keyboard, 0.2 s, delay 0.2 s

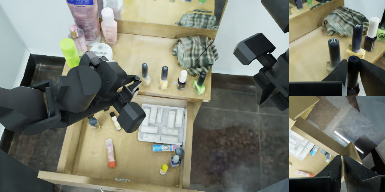R 219 515 234, -11 99 -5, 53 1 -85, 2. L -22 600 323, 69 43 58, 63 5 -78, 10. Camera 684, 0 90 43, 100 0 0

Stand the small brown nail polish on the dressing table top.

L> a3 f1 w3 q1 l1 x7
